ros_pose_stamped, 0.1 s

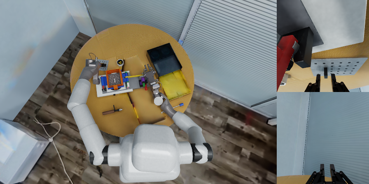R 565 -20 202, 84 31 46, 31 -95 7, 13. L 673 328 32, 49 -7 -87, 14 99 0, 23. Camera 38 52 1227, 31 -1 -95, -2 -100 0
right_pose: {position: {x: 0.5654, y: -0.0202, z: 0.2020}, orientation: {x: -0.509, y: -0.110, z: -0.845, w: 0.117}}
right_gripper: {position: 0.0131}
left_pose: {position: {x: 0.6735, y: 0.3282, z: 0.0316}, orientation: {x: 0.069, y: 0.964, z: -0.019, w: 0.255}}
left_gripper: {position: 0.0232}

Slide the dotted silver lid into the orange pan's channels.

right_gripper: {position: 0.0129}
left_pose: {position: {x: 0.6770, y: 0.3283, z: 0.0264}, orientation: {x: 0.069, y: 0.963, z: -0.019, w: 0.259}}
left_gripper: {position: 0.0164}
